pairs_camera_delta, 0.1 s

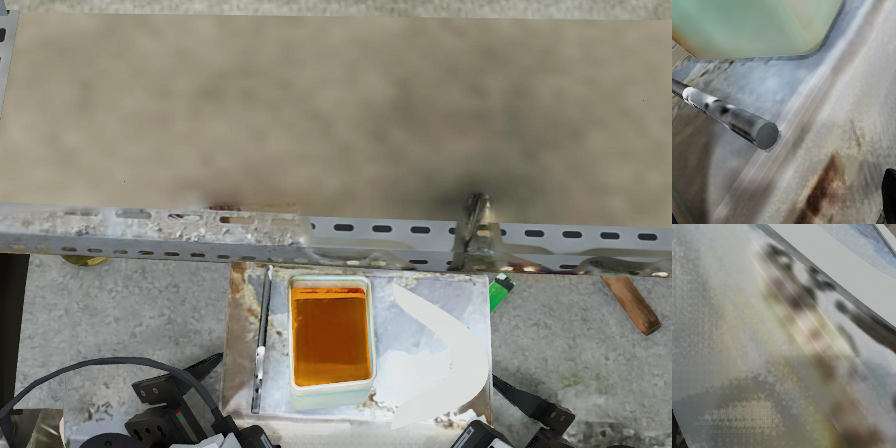R 120 190 974, -59 -51 63, 59 -80 -11, 98. L -88 168 942, 58 -47 67, 49 85 17, 98. Camera 1119, 6 -50 -87

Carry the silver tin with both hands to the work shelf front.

R: position x=-37 y=+24 z=+9 rotation rx=+3.6 ry=-7.0 rz=-8.3 | L: position x=+15 y=+26 z=+19 rotation rx=+0.9 ry=+5.3 rz=+6.7
